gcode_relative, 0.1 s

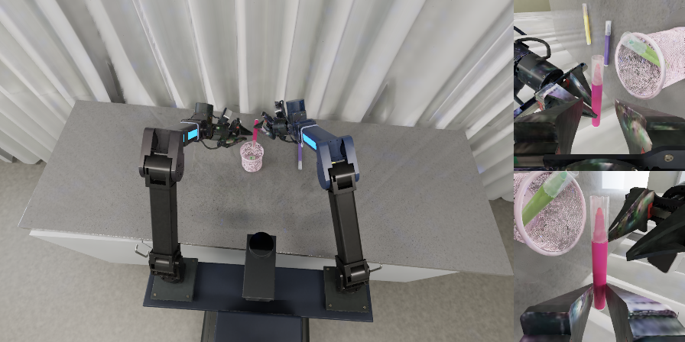R 535 34 154, 28 82 -49, 2 51 86, 14. L 487 70 164, 25 -84 -49, -1 50 -86, 39. Camera -88 9 1015, 45 2 -89, 5 -100 1

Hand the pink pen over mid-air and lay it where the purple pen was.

T1 G91 G1 X0.0 Y0.0 Z0.0 A0.0 B0.0 C0.0 S0.0
T2 G91 G1 X3.9 Y-6.5 Z-2.4 A0.0 B-0.1 C-0.8 S39.6
